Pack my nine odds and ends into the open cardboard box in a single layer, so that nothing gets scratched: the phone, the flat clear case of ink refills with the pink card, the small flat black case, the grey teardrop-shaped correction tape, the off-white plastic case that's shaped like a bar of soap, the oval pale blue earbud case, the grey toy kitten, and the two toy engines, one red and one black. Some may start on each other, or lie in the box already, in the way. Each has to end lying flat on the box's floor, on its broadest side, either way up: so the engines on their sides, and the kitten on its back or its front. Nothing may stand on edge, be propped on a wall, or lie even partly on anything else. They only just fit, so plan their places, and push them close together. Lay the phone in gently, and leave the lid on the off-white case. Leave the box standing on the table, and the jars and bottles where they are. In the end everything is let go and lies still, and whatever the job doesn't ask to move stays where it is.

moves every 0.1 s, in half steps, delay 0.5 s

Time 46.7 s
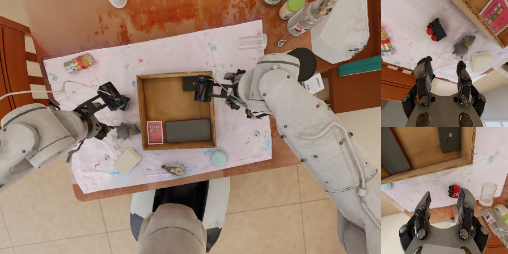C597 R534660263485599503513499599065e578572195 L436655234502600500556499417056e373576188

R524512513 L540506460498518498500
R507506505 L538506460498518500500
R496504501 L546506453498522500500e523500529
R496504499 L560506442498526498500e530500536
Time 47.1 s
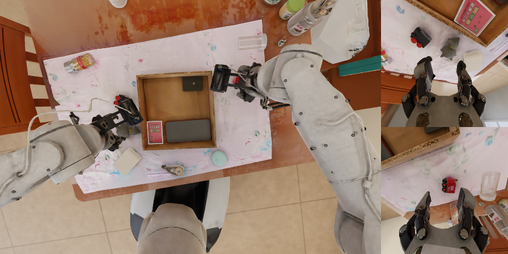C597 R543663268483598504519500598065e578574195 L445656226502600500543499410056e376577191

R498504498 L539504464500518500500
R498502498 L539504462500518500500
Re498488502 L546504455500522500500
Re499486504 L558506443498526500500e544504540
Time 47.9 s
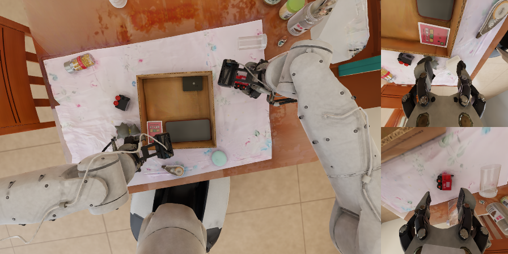C597 R546664269482598504521500598065e577575195 L461658212502600500519499402056e384581198

L534512458498518502500e546488536
L531518463498516502500e550482537
L530522471502518502500
L533524465500518500500
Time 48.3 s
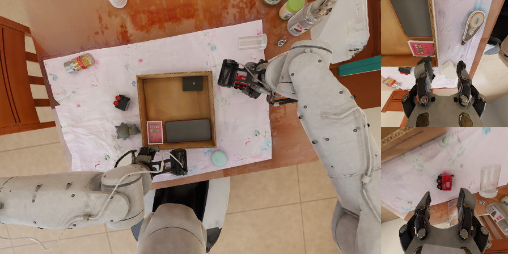C597 R546664269483598504521500598065e577574196 L472659203503600499502499400056e393582205

L526522470498514500500e548492523
Re497486505 L519518475498512502500e544482526
Re497486505 L510514486503510504500
R504500501 L508512487500508502500
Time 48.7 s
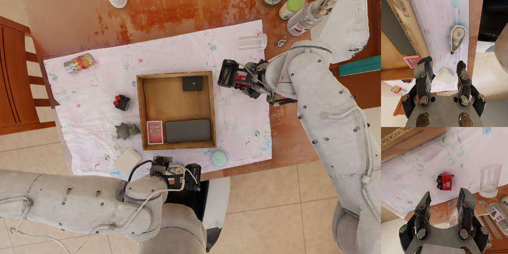C597 R546664269483598504521500598065e577574196 L480662195502600499489499401056e403583211

L506510489e527482516
L504510489500504502500e527476518
L503508495502506502500
L503510493
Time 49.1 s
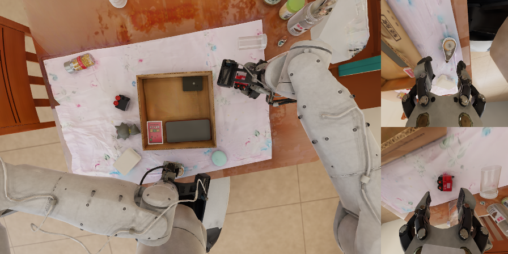C597 R546664269482598504521500598065e576573196 L485666190502600498481499402056e411583215

L503510493500504502500
L501508494e522478513
L497506496e516476514
L493504505
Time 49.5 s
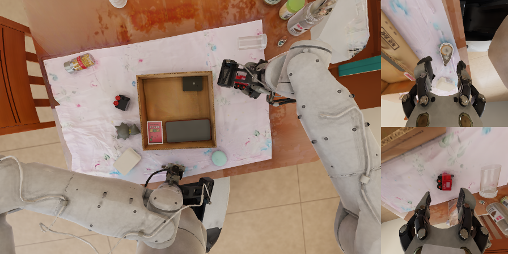C597 R546664269483598504521500598065e576572196 L487667188502600498478498403056e416581217

L492504503
L492504503
L494502503
L494502501
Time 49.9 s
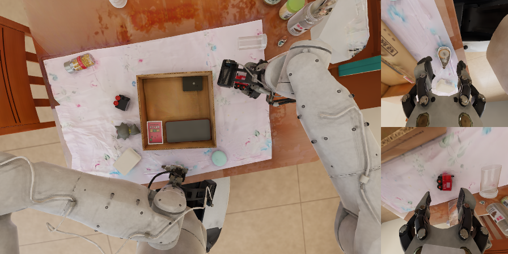C597 R546664269483598504521500598065e576572196 L489668186502600497476498403056e419581218

hold
hold
hold
hold
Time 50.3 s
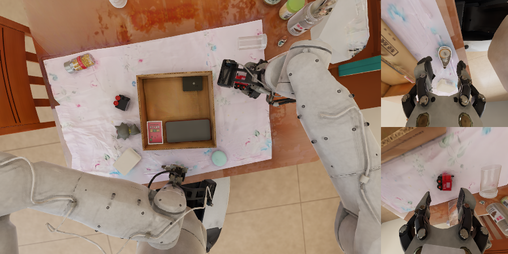C597 R546664269482598504521500598065e576572196 L488668187502600498476498403056e419579218

hold
L498526500500504500500
L496554501
L493560497
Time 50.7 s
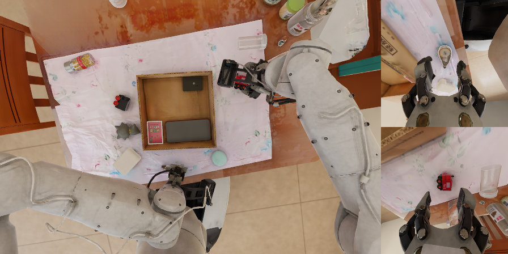C597 R546664269482598504521500598065e576572196 L488668187501600498476498403056e419579218

L497550496
L500532498
L500518498
L500508498500502500460
L502502498500502500460
L502500498500500500460
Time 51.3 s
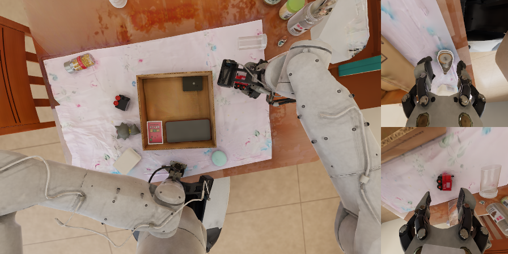C597 R546664269482598504521500598065e576572196 L487678187502600498474499403056e420582217

L502500498500500500461
L502500498498500500461
L500500498498500500461
L500488500
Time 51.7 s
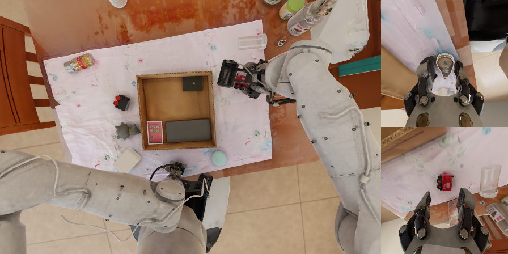C597 R546664269482598504521500598065e576572196 L487680187501600498474499403039e421584217

L500476500
L502458502
L503446504
L503462504
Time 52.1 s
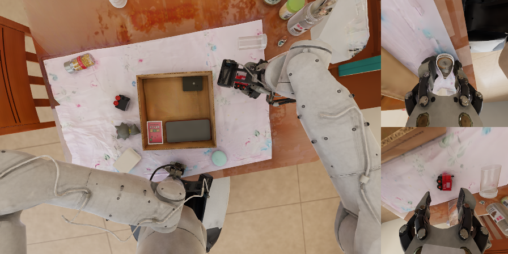C597 R546664269482598504521500598065e576572196 L487680187501600498474498403039e421584217

L503486504
hold
hold
L500482516500508500490
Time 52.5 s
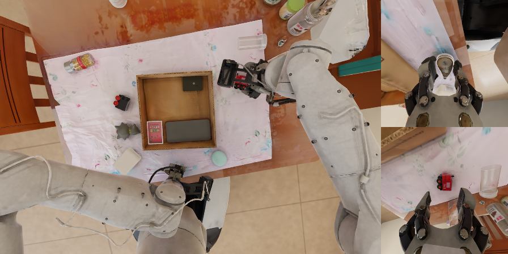C597 R546664269482598504521500598065e576572196 L487673186501600497474497403039e420582217

L502466528500516500490
L508444551502528498490
L507428564502536498490
L509440575504536497490
L511458575504536497490e500444510
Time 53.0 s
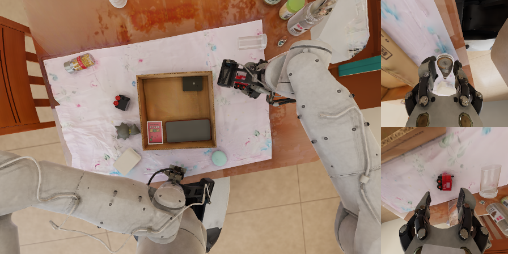C597 R546664269482598504521500598065e576572196 L487671187501600497472497404039e419578218

L509480573502538500490e505460507
L507494574502538502490
L506500570502536502490
L506500568500536500490
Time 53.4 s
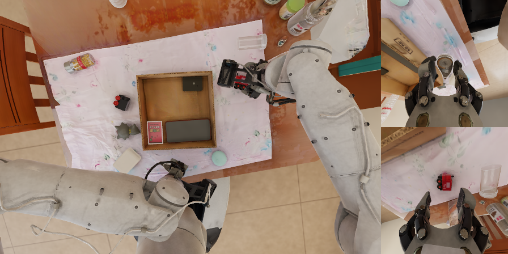C597 R546664269482598504521500598065e576572196 L488660198501600497449498414039e417569220

L506500568500538500490
L508500570500536500490
L510510567500536500490
L508522566500536500490e546458509
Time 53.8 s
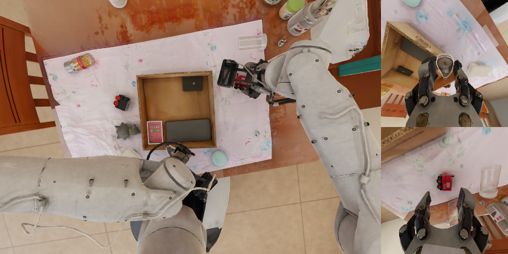C597 R546664269482598504521500598065e576572196 L490657212500600497427498432039e418563222

L504530564500536502490
L497532575503538504490
L495522547501522504490
L496516529500512502490e536476501
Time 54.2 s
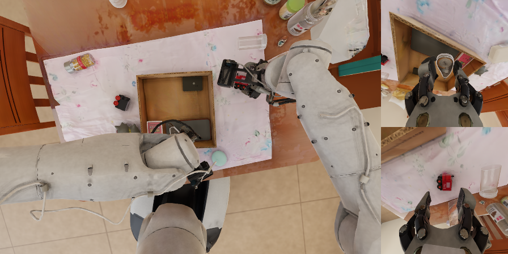C597 R546664269482598504521500598065e576572196 L491658226500600497411499455039e421561222

L502516526500516500490e544468499
L496520541503520504490
L496526541502520502490
L498518525500512502490
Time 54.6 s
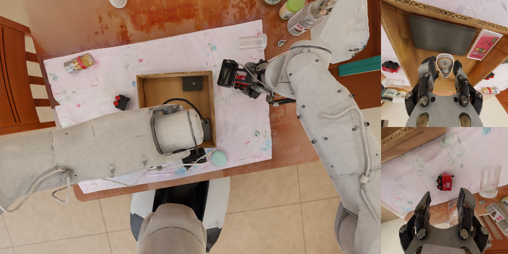C597 R546664269482598504521500598065e576572196 L493663237499600498403499476039e429557223

L496520511e534490497
L499524504500502500490e536492497
L493524507
L495522505
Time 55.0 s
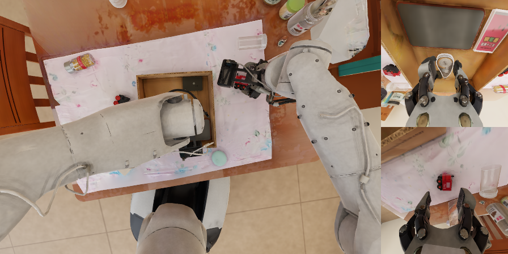C597 R546664269482598504521500598065e576572196 L494667244500600498400499491039e437554223

L498514500
L498514498
L498514500e520498497
L498516498e522498497
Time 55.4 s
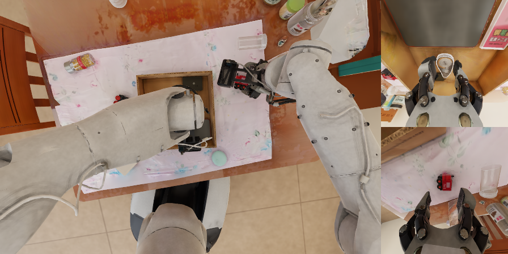C597 R546664269482598504521500598065e576572196 L494671245499600498400499493039e442554223

L496508503
L502504502
L508504499
L504506497
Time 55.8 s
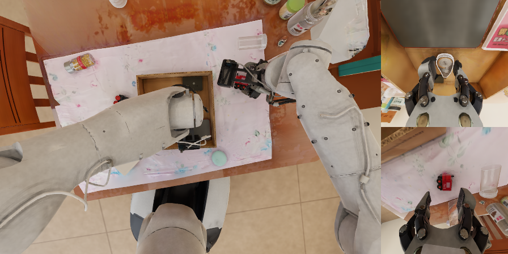C597 R546664269482598504521500598065e576572196 L493674245499600498400499493039e443555222

L502508498
L500504500e514498498
Le512494498
hold
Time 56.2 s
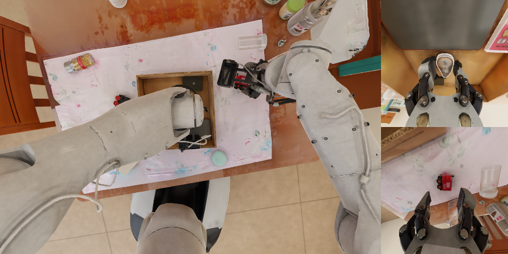C597 R546664269482598504521500598065e576572196 L494676246499600498400499493039e446555222

hold
hold
L498500500500500502514
L498500500500500502506
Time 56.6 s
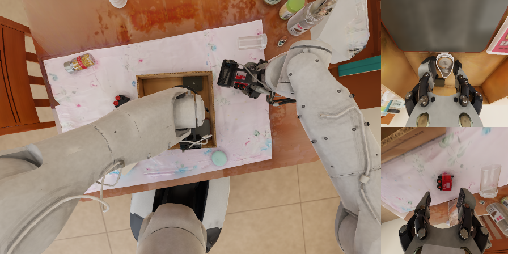C597 R546664269482598504521500598065e576572196 L494677245499600498400499493039e448556222

hold
hold
hold
hold
hold
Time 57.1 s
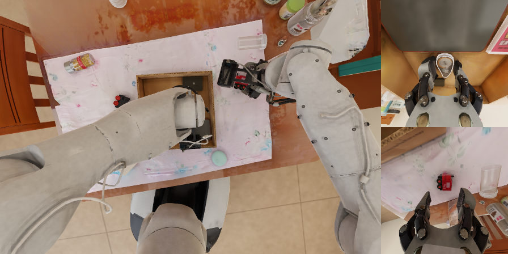C597 R546664269482598504521500598065e576572196 L494677245498600498400498493043e448555222

R500528498 L500488500
R500556498 L500476500
R501570492 L488470488500494498540
R501566492 L474470476500488498540
R501542496 L460466463500486500540
R501522496 L457462456500484500529e456448501
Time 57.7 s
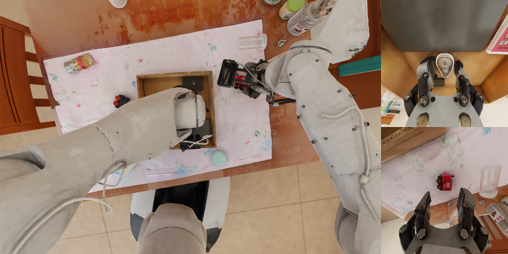C597 R546665270482598504521500598065e575573196 L494677245498600498400498493045e448555222

R502510498 L459460456498484498517e457448496
R501508496500500500460 L451466459500484500507
R501506496500500500460 L447470457500480500500
R502504498500500500460 L448472453500482500500
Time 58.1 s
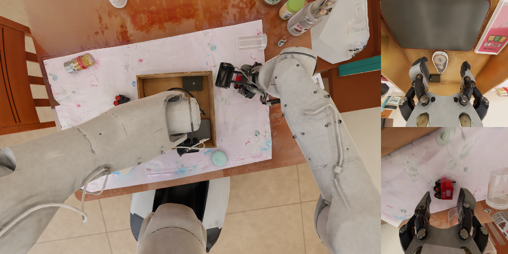C597 R546677269482598504521500598065e570579196 L489671241498600498401498486087e442548222

R502502498500500500460 L448480453500482500500
R502502498500500500460 L446486449500480500500
R502502498498500500460 L446490449500480500500
R502502498e492494503 L446494449498480500500
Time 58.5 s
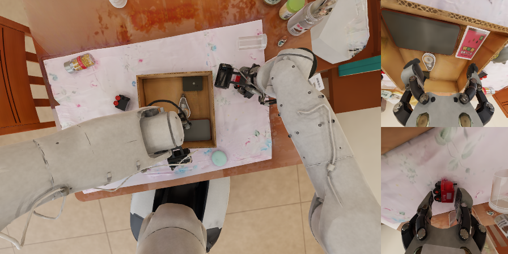C597 R546678269482598504522499598048e569581196 L480664232499600497404498472104e432540221

L446496447498480500500
L446498449500480500500
R500494498 L446498447500480500500
R500486498 L444498448498478500500
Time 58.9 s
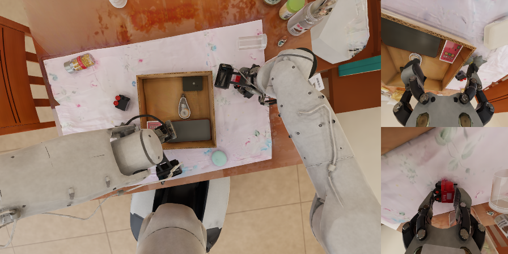C597 R546678269482598504522500598048e569581196 L471661224499600498408498461104e423536220

R500480500 L444498448498478500500e432508476
R501470506 L448498453500480500500e432512476
R499466504 L459500456500484498500
R499468504 L466500463498486498500
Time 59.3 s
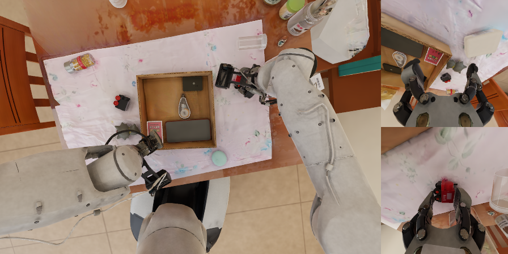C597 R546678269482598504522500598048e569579197 L459660213500600498416499446104e411534217

R501472504 L472500472498488500500
R501478504 L477500479500490500500
R501482504 L483500484
R499490504e499484504 L488504488500496500500
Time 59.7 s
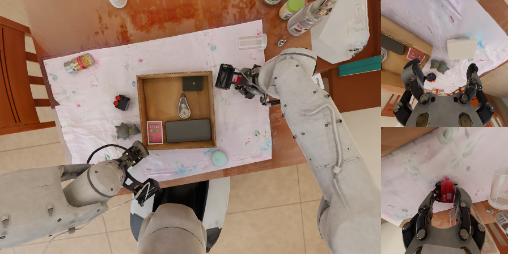C597 R546674269482598503521501598048e571577197 L449660204500600498424499435104e401535213

R499494504e497486505 L491508491
R501494506 L491510491500496500500
R501494504 L492510489
R499494504 L492510489
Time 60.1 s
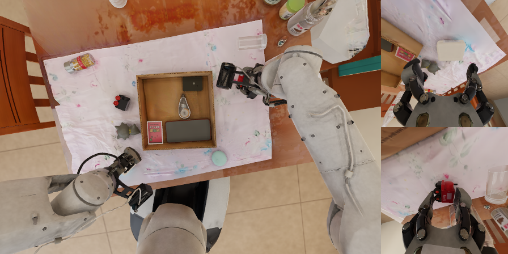C597 R546670269482598503521501598048e573574197 L444660199501600497428498430104e396535210

R500496502 L492510489500496500500
L493506493
L497502494
hold
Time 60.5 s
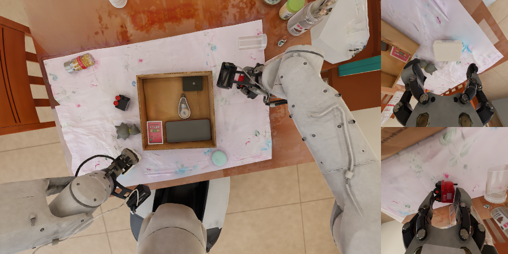C597 R546670269482598504522500598048e573573197 L442662198501600497430499428104e394536209

hold
hold
R483486492500498500490
R466472487500494500490
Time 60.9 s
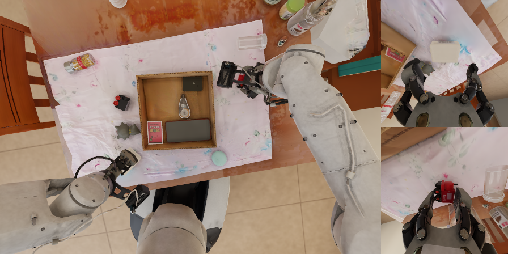C597 R546669269482598504522500598048e573572197 L441663197501600498431499427104e393538209

R442448478502490500490
R427432472502490500490
R425438471500488500490
R433454474500490500490
R438466475500492500490
R459478484500494500490
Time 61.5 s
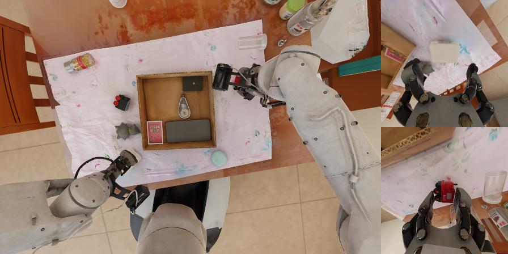C597 R540664266482598503519500598048e574568197 L441663197501600497431498427104e393538209

R457490484502492500490
R444498478502492500490
R427500471500490500490e479514507
R455500480500494500490e486514504
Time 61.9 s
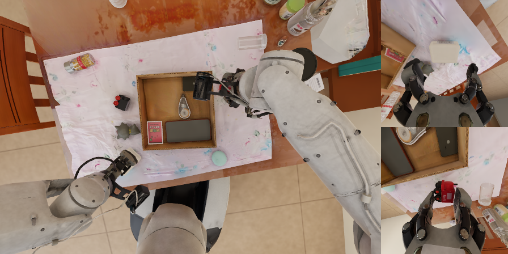C597 R526655261482598502513500599048e575561198 L441663197501600497431498427104e393538209

R452510479498494502490
R444516476500492500490
R429520470500488500490
R455512480498492500490
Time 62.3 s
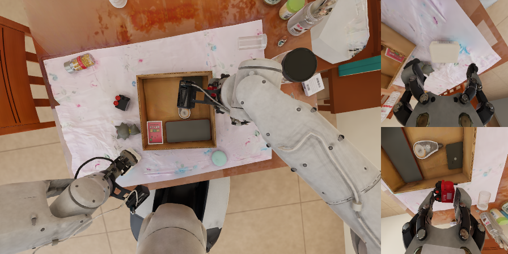C597 R518653258482598502508499600048e573560198 L441663197501600497431499427104e393538209

R457516480498494500490
R448524479500494500490
R433532470500490500490e462536504
R459520480e478528501
